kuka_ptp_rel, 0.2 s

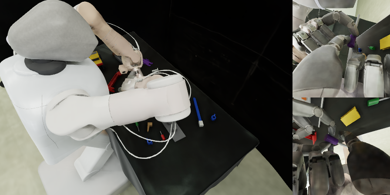R joints 120 -33 -56 112 -129 -36 17, 290 -23 134, 10 28 -95, 19 -95 -26, 27, tips -46 -79 199, -42 -112 197, -22 -78 97, -3 -80 91, 16 -85 80. L joints 99 -17 -49 75 -16 43 20, 303 -21 140, -91 -42 -5, 27 -47 -84, 13, tips -40 85 192, -40 108 193, -25 78 97, -3 80 93, 15 86 83. Camera -18 -594 950, 36 49 -79, 80 -61 -1

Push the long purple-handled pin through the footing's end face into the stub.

R: PTP_REL {A1 0.05, A2 -0.06, A3 -0.09, A4 0.07, A5 -0.07, A6 0.00, A7 0.07}
R: GRIP(27.9)
L: GRIP(0.0)
